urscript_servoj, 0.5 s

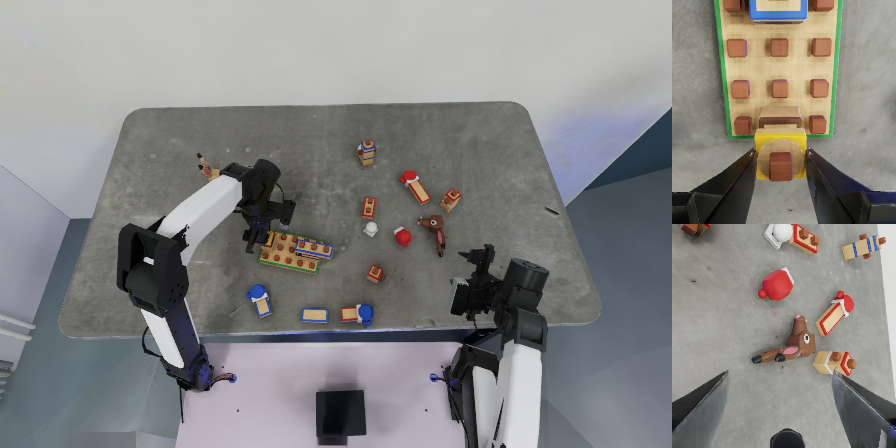R joints -18 33 33 -47 -29 -95, 213 -284 153, 70 28 -66, 71 -15 69, 65. L joints -23 107 85 -66 -1 80, 331 170 80, -1 -2 -100, -98 21 0, 30. Camera -90 -9 918, 48 0 -88, 0 -100 0
servoj([-0.3184, 0.5689, 0.5734, -0.8175, -0.5082, -1.6663]) # right
rq_move(67) # right
servoj([-0.3968, 1.8738, 1.4795, -1.1476, -0.0117, 1.3886]) # left
rq_move(167) # left

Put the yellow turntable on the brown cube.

rq_move(66) # right
servoj([-0.3977, 1.8808, 1.4590, -1.1206, -0.0104, 1.3939]) # left
rq_move(255) # left
